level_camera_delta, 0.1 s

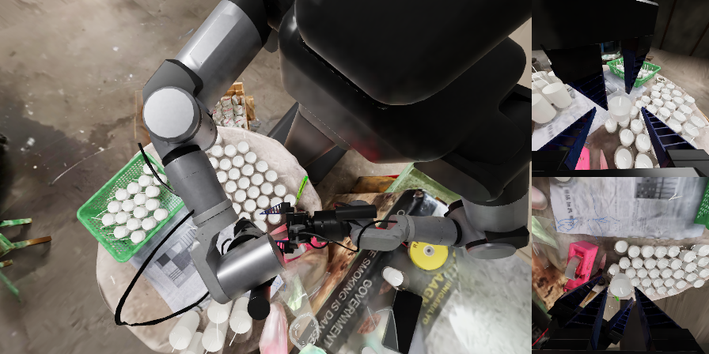R -24 642 -103, 0 100 0, -74 0 68, 50. L -5 659 -98, -96 26 -7, -8 0 100, 84. Camera 869, 0 100 9, 100 0 0

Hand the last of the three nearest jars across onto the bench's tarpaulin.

R498500500500500500457 L491501500500500500501
